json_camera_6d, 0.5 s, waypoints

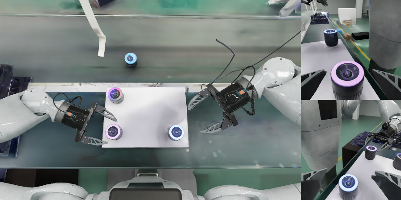R 153 61 585, -82 54 20, -49 -84 24, 78. L -151 114 668, 88 42 24, -35 90 -27, 78. Camera 847, 0 -27 -96
{"right": {"position": [0.153, 0.061, 0.585], "rotation": [-0.294, -0.095, -0.951, -0.493, -0.838, 0.235], "gripper": 0.078}, "left": {"position": [-0.151, 0.114, 0.668], "rotation": [0.329, -0.150, -0.932, -0.352, 0.897, -0.269], "gripper": 0.078}}

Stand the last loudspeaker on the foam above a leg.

{"right": {"position": [0.153, 0.061, 0.585], "rotation": [-0.294, -0.095, -0.951, -0.493, -0.838, 0.235], "gripper": 0.079}, "left": {"position": [-0.171, 0.091, 0.622], "rotation": [0.327, -0.140, -0.935, -0.348, 0.902, -0.256], "gripper": 0.079}}
